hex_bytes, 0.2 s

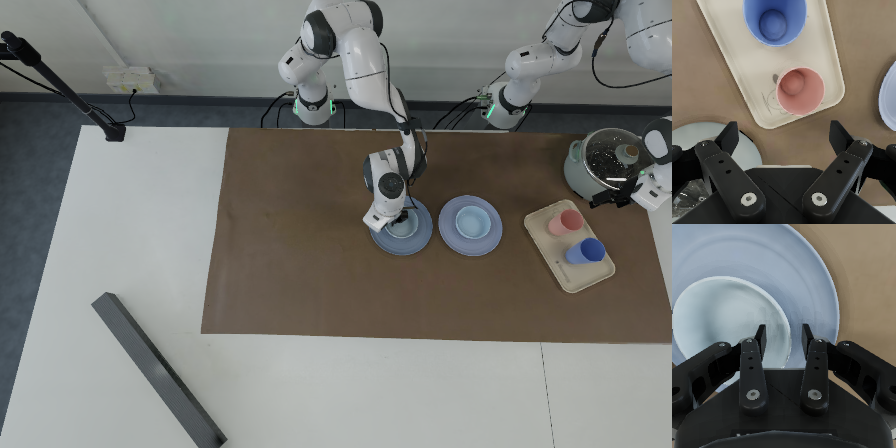R 175 1258 396, 9 100 0, -99 9 -5, 40. L 829 1092 402, -10 100 0, -99 -10 -5, 88. Camera 1300, 0 95 30, 100 0 0

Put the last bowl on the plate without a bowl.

7FA7DA62F8008008007F6800800800800800800000
